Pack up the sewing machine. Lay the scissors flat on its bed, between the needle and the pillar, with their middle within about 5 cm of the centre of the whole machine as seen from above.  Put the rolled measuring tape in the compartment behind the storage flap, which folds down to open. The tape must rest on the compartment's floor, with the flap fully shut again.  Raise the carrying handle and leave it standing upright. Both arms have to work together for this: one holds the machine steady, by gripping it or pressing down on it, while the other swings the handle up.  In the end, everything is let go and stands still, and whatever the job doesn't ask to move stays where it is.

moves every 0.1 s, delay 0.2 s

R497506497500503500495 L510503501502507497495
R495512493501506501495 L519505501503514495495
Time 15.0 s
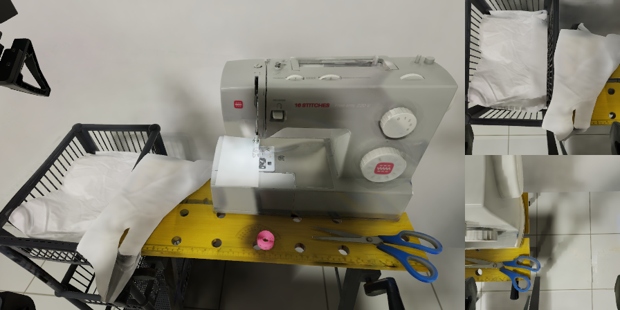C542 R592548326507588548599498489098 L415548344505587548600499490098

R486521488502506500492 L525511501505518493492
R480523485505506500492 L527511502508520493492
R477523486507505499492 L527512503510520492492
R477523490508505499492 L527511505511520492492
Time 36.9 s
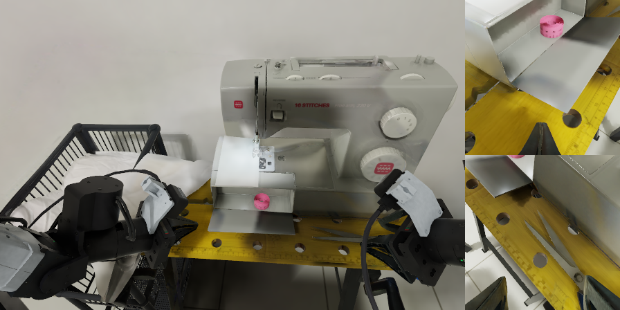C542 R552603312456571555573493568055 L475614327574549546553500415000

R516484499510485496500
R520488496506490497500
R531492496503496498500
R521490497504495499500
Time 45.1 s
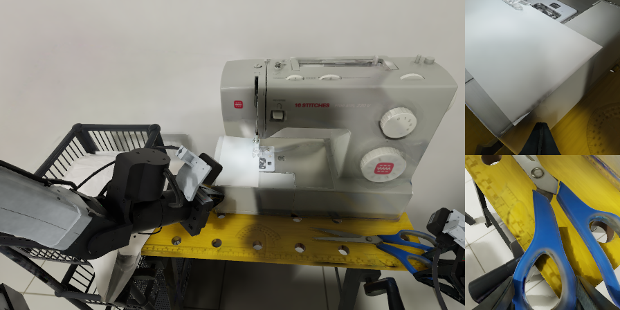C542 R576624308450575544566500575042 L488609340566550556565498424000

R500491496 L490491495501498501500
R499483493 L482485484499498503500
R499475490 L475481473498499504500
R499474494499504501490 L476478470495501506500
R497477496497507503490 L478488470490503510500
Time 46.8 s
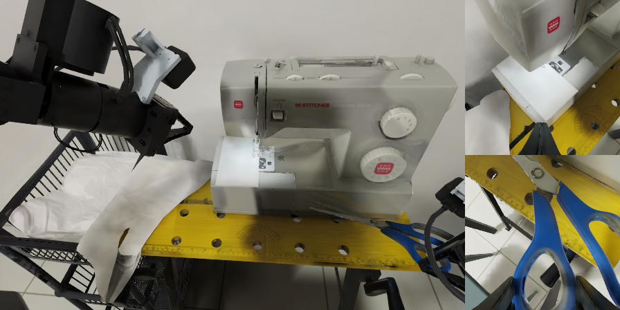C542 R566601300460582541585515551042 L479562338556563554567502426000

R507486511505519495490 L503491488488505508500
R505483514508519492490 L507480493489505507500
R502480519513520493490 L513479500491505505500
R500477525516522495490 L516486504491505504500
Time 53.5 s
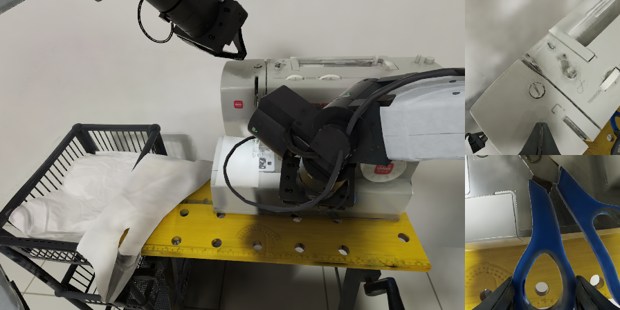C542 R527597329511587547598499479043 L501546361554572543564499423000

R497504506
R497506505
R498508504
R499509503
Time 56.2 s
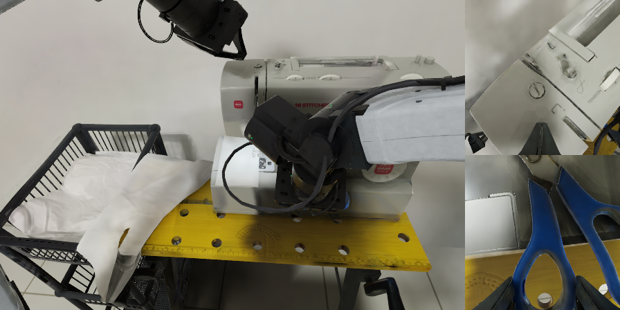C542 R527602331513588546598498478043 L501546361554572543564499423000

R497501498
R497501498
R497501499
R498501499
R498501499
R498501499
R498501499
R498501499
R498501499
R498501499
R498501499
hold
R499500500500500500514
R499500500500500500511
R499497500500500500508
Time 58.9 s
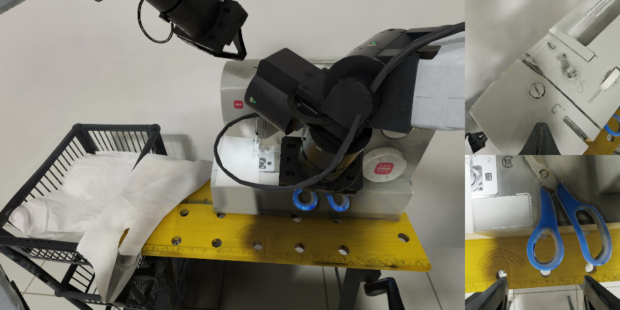C542 R526583326507588547599500484053 L501546361554572543564499423000

R535447497506496494500
R537448497506497494500
R537449498506495494500 L501502500
R536449499506493494500 L502505501
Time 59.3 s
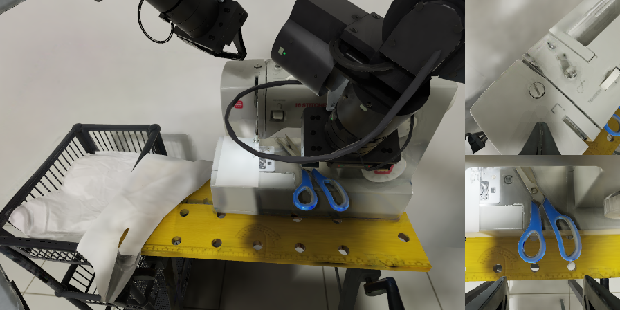C542 R532570324506586550599500489053 L501546361554572543564499423000

R534453499505493495500 L502506502
R534455504504492496500 L503504503
R533458508504492497500 L503502503
R532462511504492498500 L504502503
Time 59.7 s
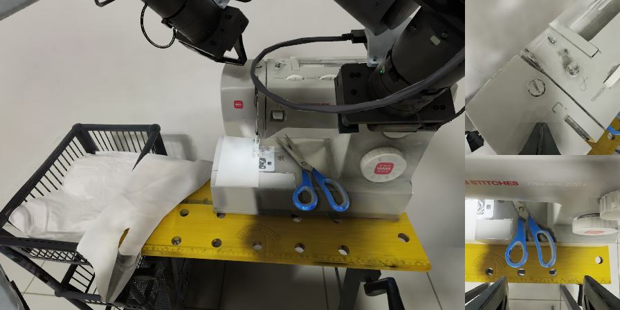C542 R540556325505584555600498494053 L501549361553573543564499423000

R529470518505494498500 L504506503
R526478525505495498500 L504508503
R525484533506497498500 L505510504
R516487527506497499500 L504504502
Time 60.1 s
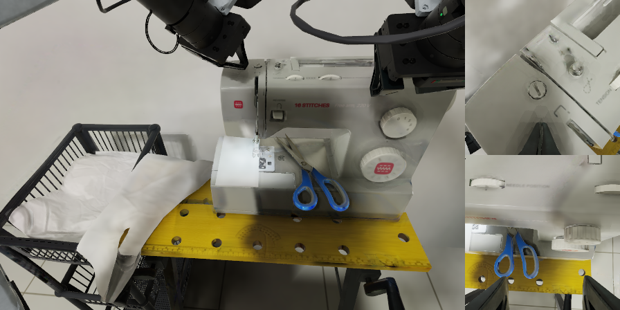C542 R550547331503582557600499497053 L502551362553573542564499423000

R514487530508498500500 L503504501501500499500
R515485534509500501500 L501510499499500501500
R519485541510502501500 L499514498498500503500
R516486535510502501500 L498515497497500503500
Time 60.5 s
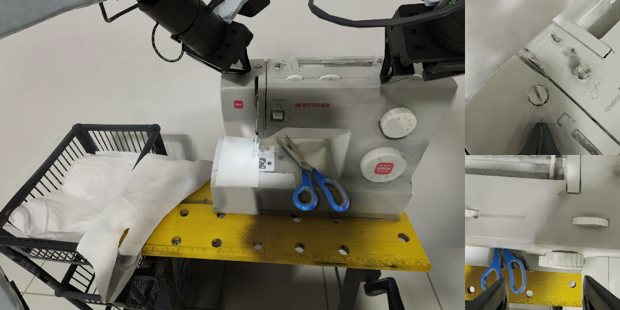C542 R555547339503582557600498498053 L503553363554572544564499423000

R510487530509501500500 L497524496494500506500
R508487526508501500500 L496531495492500508500
R508488526507502500500 L495536495491499509500
R509489524507503499500 L495540495490499510500
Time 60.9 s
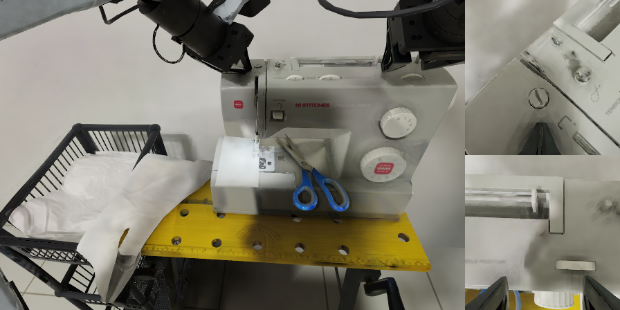C542 R559548347504580560600499495053 L503553364555571544564499423000

R508488520507502499500 L494544494489499511500
R508486517507502499500 L493546494488499512500
R509485516507502499500 L493549493488499512500
R509486515507502499500 L492552493487499513500
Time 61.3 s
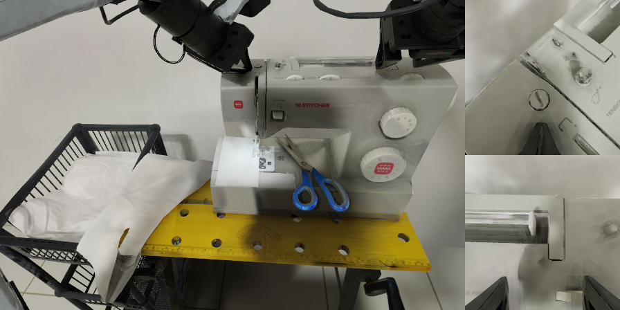C542 R560550354504580560600499494053 L504553364555571545564500423000

R509487515506502499500 L492555492486499514500
R509487515506502499500 L491557491485499515500
R508486512506502500500 L490557491485499515500
R507486509506502500500 L490557491485499514500
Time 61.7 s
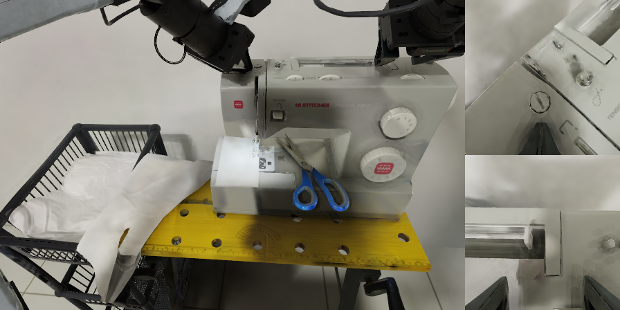C542 R561550357505579561600499493053 L504553364555570546564500423000

R506485506506502499500 L491557491485499514500
R506485506506501499500 L490557491484499515500
R506485505506502499500 L490557490484499515500
R506485505506502499500 L490557490484499515500
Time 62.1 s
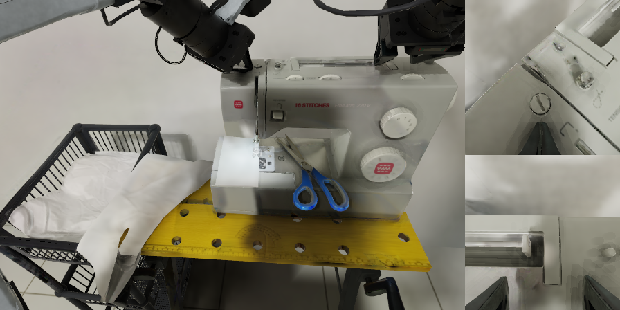C542 R561550358505579561600500492053 L504553365555570546564500423000

R506487505505501499500 L490557490484499515500
R506490503503501499500 L490557490484499515500
R505494501 L490557490484500515500
R502498500 L490557490484499515500
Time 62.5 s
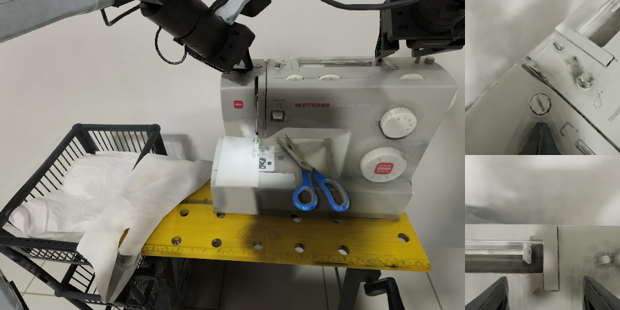C542 R562548359505577563600500492053 L504553365555570546564500423000

L490557490484499515500
R500502499 L490557490484499515500
R500502499 L490557490484500515500
R500502499 L490557490484499515500
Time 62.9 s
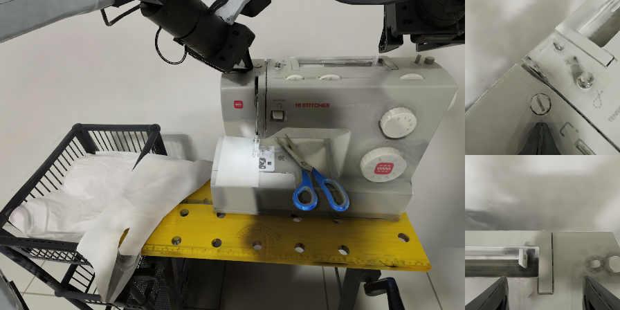C542 R563546360506576565600500491053 L504553365555570546564500423000

R500502499 L490557490484499515500
R500502499 L490557490484499515500
R500502499 L490557490484499515500
R500502499 L490557490484499515500
R500502499 L490557490484499515500
R500502499 L490557490484499515500
R500502499 L490557490484500515500
L490557490484500515500
L490557490484499515500
R501507508500501500491 L490557490484499515500
R502511516500501500491 L490557490484499515500
R502513521500501500482 L490557490484499515500
R502511520501501500482 L490557490484499515500
R501508516502500500486 L490557490484499515500
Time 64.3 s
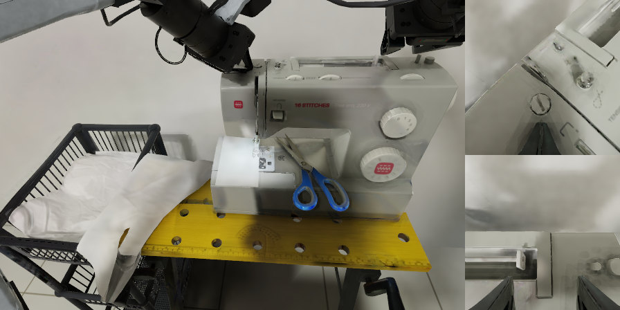C542 R563547360506577564600499491045 L504553365555570546564500423000

R500505512504500501494 L490557490484500515500
R500507510503500501500 L490557490484500515500
R499509509 L490557490484499515500
R499506507 L490557490484499515500
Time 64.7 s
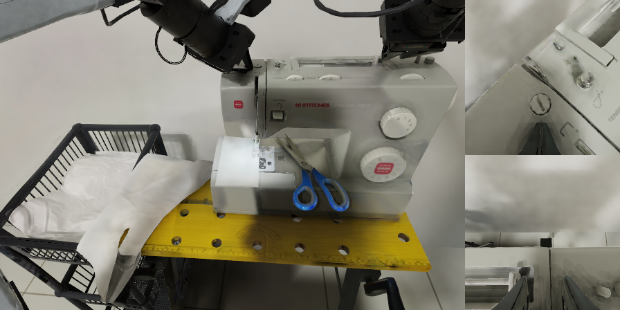C542 R564552365507577563599499490026 L504553365555570546564500423000

R498507506 L490557490484499515500
R499510504 L490557490484499515500
R499511500 L490557490484499515500
R499511498 L490557490484499515500
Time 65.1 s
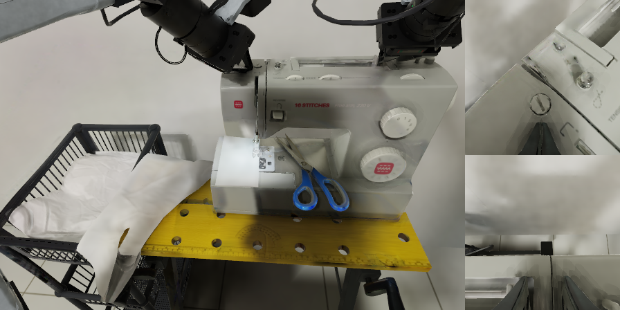C542 R564553367507576565599499490025 L504553365555570546564500423000

R500511497 L490557490484499515500
R500511497 L490557490484499515500
R499511497 L490557490484500515500
R499511496497499500500 L490557490484499515500
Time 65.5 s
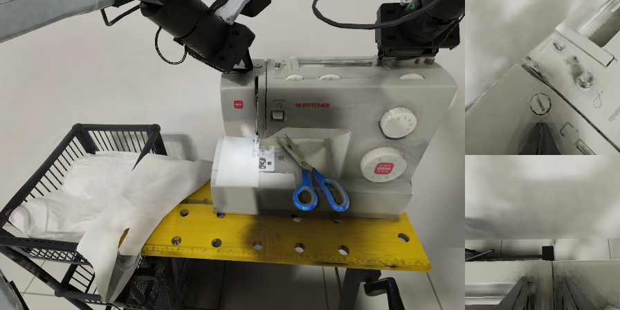C542 R564553368507574567599500490025 L504553365555570546564500423000

R500511496497499500500 L490557490484499515500
R500511496496499500500 L490557490484499515500
R500511496496500500500 L490557490484499515500
R500510496496500500500 L490557490484499515500
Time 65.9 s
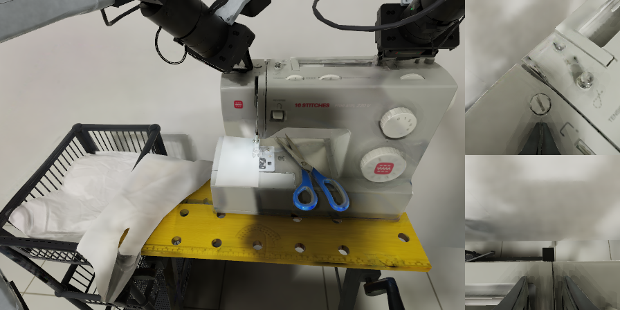C542 R564553368507573568599500490025 L504553365555570546564500423000

R500510496496500500500 L490557490484499515500
R500510496496500500495 L490557490484499515500
R500510496496500500495 L490557490484499515500
R500510496495500500494 L490557490484499515500
R500510496495500500494 L490557490484499515500
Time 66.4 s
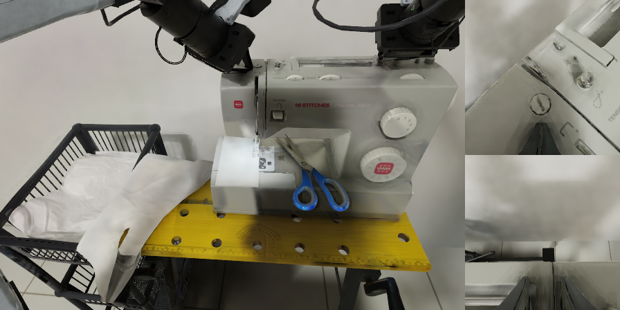C542 R564553368507573568600500490023 L504553365555570546564500423000

R500510496495500500494 L490557490484499515500
R500510496495500500494 L490557490484499515500
R500510496496500499494 L490557490484499515500
R501510496496500499495 L490557490484499515500
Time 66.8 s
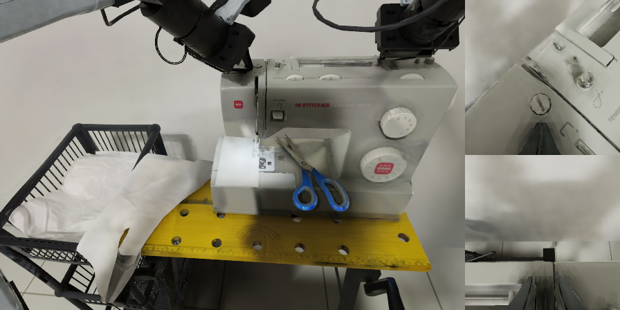C542 R564553368506573568600500490015 L504553365555570546564500423000

R501509497496500499495 L490557490484499515500
R501509497496500499495 L490557490484500515500
R501509497496500499495 L490557490484499515500
R501509497496500499507 L490557490484499515500
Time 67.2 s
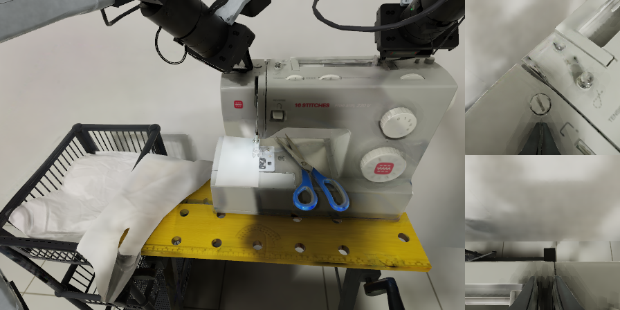C542 R563553368506573568600501491013 L504553365555570546564500423000

R501509497496500499500 L490557490484499515500
R501504499497500499500 L490557490484499515500
R501498501498500499500 L490557490484499515500
R501490500506501499500 L490557490484499515500
